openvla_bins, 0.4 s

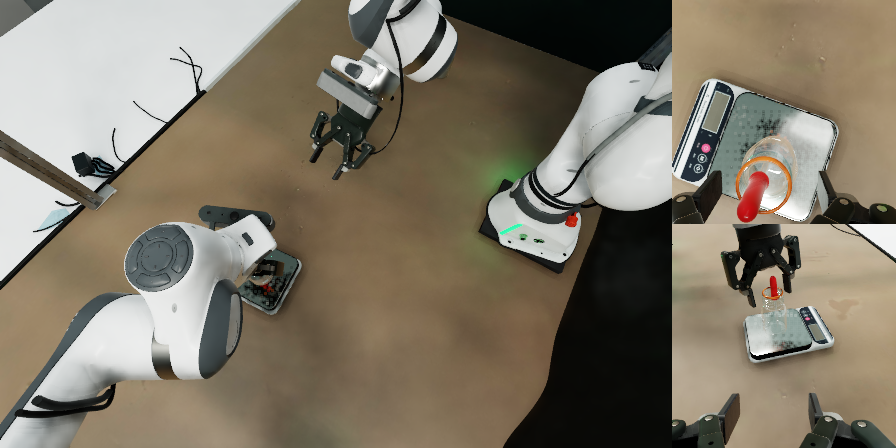R -24 -122 677, -52 77 37, -75 -62 24, 63. L -174 91 660, 3 18 98, 99 11 -5, 82. Camera 762, 0 -38 -93

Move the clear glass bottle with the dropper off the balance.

189 68 154 128 141 161 255 128 126 130 128 128 128 57
